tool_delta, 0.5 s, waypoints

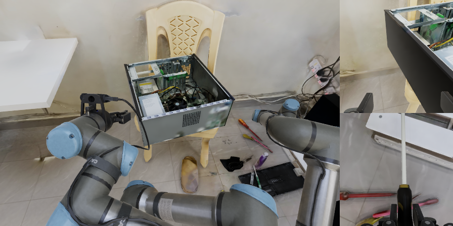R 728 989 789, 18 96 20, 49 8 -87, 23. L -210 498 483, 8 54 84, 100 -2 -8, 88. Camera 1167, 0 72 69, 100 0 0

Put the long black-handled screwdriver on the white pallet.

R623545536483516589477
